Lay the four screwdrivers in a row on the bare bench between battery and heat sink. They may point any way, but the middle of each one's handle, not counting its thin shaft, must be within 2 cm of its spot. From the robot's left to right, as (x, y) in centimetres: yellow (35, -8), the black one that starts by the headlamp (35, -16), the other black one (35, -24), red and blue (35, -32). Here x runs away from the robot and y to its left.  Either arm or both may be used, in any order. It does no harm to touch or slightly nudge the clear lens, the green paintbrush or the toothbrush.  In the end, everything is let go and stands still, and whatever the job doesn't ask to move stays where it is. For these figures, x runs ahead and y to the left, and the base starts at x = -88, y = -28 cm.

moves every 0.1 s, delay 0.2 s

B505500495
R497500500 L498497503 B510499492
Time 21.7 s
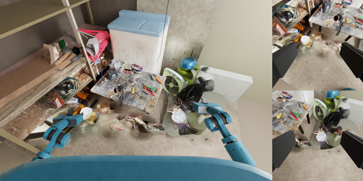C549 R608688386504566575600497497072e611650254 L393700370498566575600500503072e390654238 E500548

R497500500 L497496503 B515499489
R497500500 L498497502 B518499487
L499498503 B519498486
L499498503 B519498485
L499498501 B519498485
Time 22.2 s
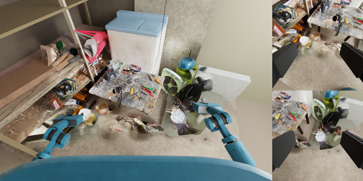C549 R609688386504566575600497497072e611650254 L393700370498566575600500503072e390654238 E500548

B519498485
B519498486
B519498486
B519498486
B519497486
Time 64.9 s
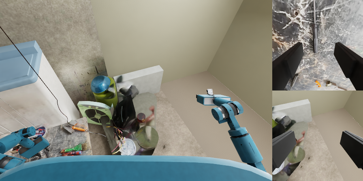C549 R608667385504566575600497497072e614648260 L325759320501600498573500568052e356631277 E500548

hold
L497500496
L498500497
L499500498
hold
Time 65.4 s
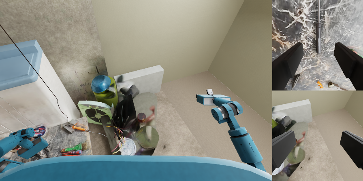C549 R608667386504566575600497497072e614648260 L324758320501600499573500568052e355633273 E500548

hold
hold
L504501502500498500500e502502498
L513502508501494500500e510506499
L525504514502490499500e520511499
L536506518503485498500e529514501
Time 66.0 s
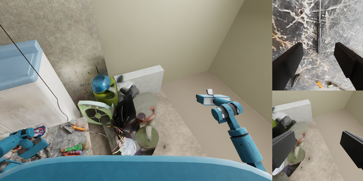C549 R608667386504566575600497497072e614648260 L325758321500600499571500570052e357634273 E500548

L542507519503480498500e537516501
L545506518503476498500e543516502
L546505513502474498500e547515502
L544506505500473498500e549512502
L542506498499473499500e548509502
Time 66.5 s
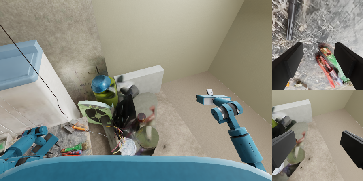C549 R608667386504566575600497497072e614648260 L343761329501600504542496591052e374641273 E500548

L538505492498475499500e546507500
L533505487497479499500e539504500
L525503488497484500500e530502500
L516502492498491500500e518501500
L507501498499497500500e507500500
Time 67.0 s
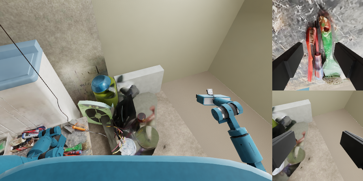C549 R608667386504566575600497497072e614648260 L361763326500600500498500600052e395644274 E500548

hold
hold
hold
hold
L499506498501500500471
L498512496501500500471
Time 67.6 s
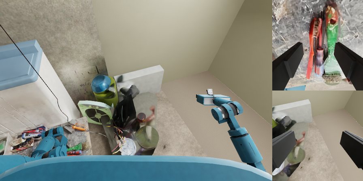C549 R608667386504566575600497497072e614648260 L364763325500600499492501600052e399645274 E500548

L499508496500500500482
L499507498500500500495
L500511500
L500511500
L499509500
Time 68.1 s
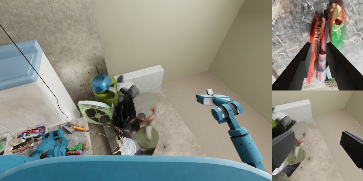C549 R608667386504566575600497497072e614648260 L364768323501600500492500600024e397644274 E500548

L499506500
L500503503
L501502506
L501500506
L503500503
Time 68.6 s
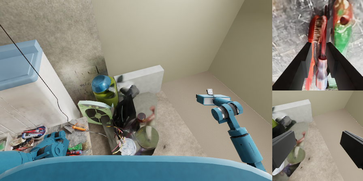C549 R608667386504566575600497497072e614648260 L364772324501600500492500600023e393642278 E500548

L505500500
L505500500
L506501500
L505501499
L504500499
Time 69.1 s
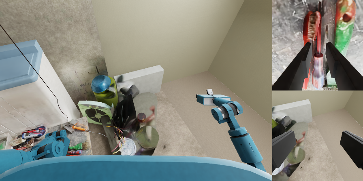C549 R608667386504566575600497497072e614648260 L366771326500600500493500600023e393641280 E500548

L504500500
L504501500
L503501499
L503500499
L503500500
